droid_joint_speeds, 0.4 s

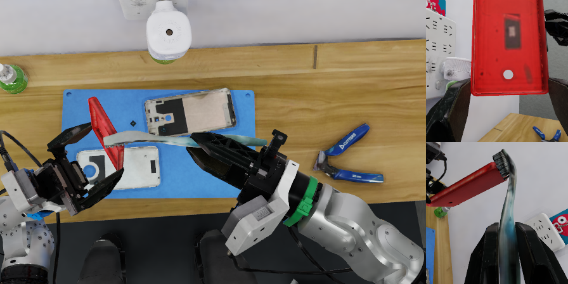R joints -17 -65 22 -45 7 1 11, 236 -10 325, 45 89 -3, 51 -23 83, 15. L joints -10 17 -1 21 -49 -35 -79, 245 107 228, 46 -73 51, -85 -52 2, 65. Camera 144 9 864, 18 -6 -98, 1 -100 6

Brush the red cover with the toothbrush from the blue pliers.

[-0.20, 0.13, 0.13, 0.13, -0.03, 0.05, 0.05, 1.00, 0.00, 0.11, -0.18, 0.02, -0.12, -0.12, 0.09, 0.71]
